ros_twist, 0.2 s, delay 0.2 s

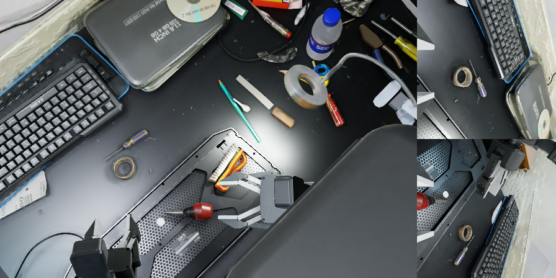R 192 -15 130, 62 64 -45, 71 -70 -1, 54. L 301 166 96, 65 -44 -63, -56 -83 -1, 52. Camera 174 45 879, 16 -15 -98, -68 -73 0

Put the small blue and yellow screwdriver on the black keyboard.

right_twist: {linear: {x: -0.001, y: 0.004, z: -0.008}, angular: {x: -0.01, y: 0.02, z: -0.01}}
right_gripper: {position: 0.055}
left_twist: {linear: {x: 0.108, y: -0.121, z: -0.048}, angular: {x: 0.15, y: 0.09, z: -0.93}}
left_gripper: {position: 0.033}
